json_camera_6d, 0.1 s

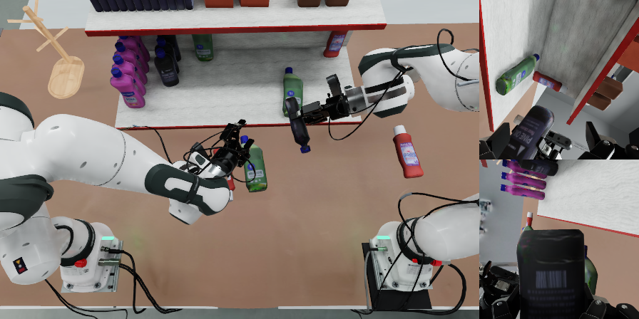R 188 -135 976, -89 24 39, 43 15 89, 71. L 28 -96 927, 54 -74 40, -32 -62 -72, 88. Camera 1044, 0 -36 -93
{"right": {"position": [0.188, -0.135, 0.976], "rotation": [-0.150, -0.960, 0.238, 0.429, 0.154, 0.890], "gripper": 0.071}, "left": {"position": [0.028, -0.096, 0.927], "rotation": [-0.781, -0.260, 0.568, -0.317, -0.618, -0.720], "gripper": 0.088}}

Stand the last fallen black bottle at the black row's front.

{"right": {"position": [0.137, -0.152, 0.984], "rotation": [-0.183, -0.912, 0.367, 0.377, 0.280, 0.883], "gripper": 0.031}, "left": {"position": [0.026, -0.095, 0.923], "rotation": [-0.778, -0.262, 0.571, -0.320, -0.616, -0.720], "gripper": 0.089}}
